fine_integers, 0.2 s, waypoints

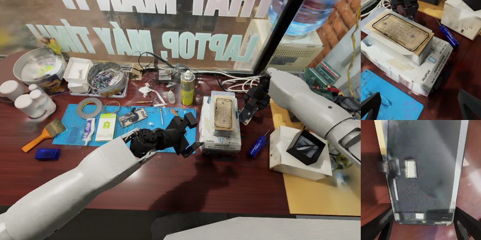R 589 -433 24, -2 0 -100, 80 60 -1, 67. L 414 -55 224, 22 -79 -57, -96 -27 1, 89. Base. Head -12 62. Camera 170 47 818, 46 -10 -88, -21 -98 0
58886,-43262,2408,-13941,-27962,66,6676,41357,-5513,22447,18960,-14318,9806,8862,0,0,0,-2138,10812

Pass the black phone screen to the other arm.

59089,-43681,5280,-14018,-28020,44,2572,41300,-5729,22526,18949,-14316,9802,9000,-3,0,6,-2139,10816
